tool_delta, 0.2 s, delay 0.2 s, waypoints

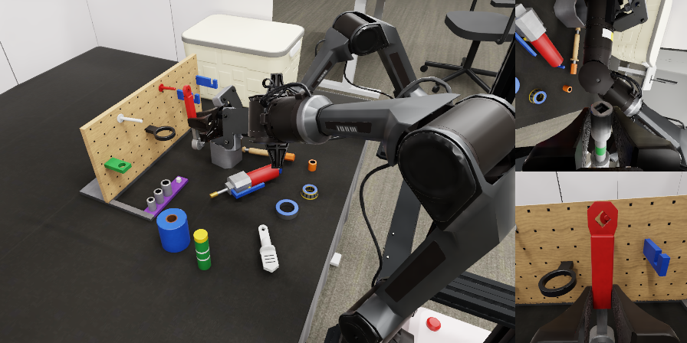R -151 511 818, -91 15 38, 39 7 92, 20. L 44 397 627, 12 54 83, -2 -84 55, 22. Camera 639, 0 64 77, 100 -1 0

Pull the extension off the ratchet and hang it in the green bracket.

R500509524496502494480 L500500500500500500478
